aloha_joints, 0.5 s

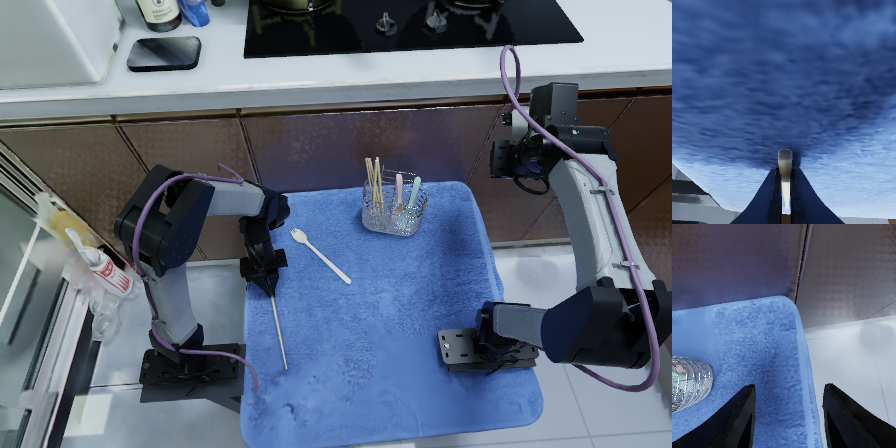R joints -8 67 70 -57 0 0, 298 -350 254, 58 -8 -81, -13 -99 0, 35. L joints -31 111 58 -63 20 -39, 152 152 15, -52 -9 -85, 21 -98 -3, 4. Camera -186 10 840, 53 -2 -85, -6 -100 -1
[-0.545, 1.934, 1.018, -1.095, 0.344, -0.686, 0.04, -0.137, 1.176, 1.225, -1.000, -0.001, -0.001, 0.39]

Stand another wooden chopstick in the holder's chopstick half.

[-0.581, 1.785, 1.133, -1.227, 0.322, -0.669, 0.00, -0.137, 1.176, 1.225, -1.000, -0.001, -0.001, 0.39]
